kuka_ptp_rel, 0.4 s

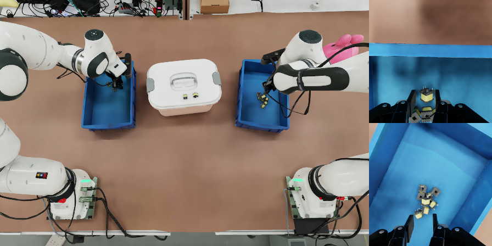R joints 11 -3 8 -148 2 146 -2, 415 -379 121, 0 0 -100, 36 -93 0, 33. L joints -5 23 -13 -130 10 150 60, 501 360 31, -4 -1 -100, -100 -8 4, 34. Camera -87 23 1040, 35 0 -94, 0 -100 -1

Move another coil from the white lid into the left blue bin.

R: GRIP(32.7)
L: PTP_REL {A1 0.41, A2 -1.85, A3 -0.73, A4 -0.19, A5 -0.71, A6 -1.67, A7 0.32}
L: GRIP(33.8)
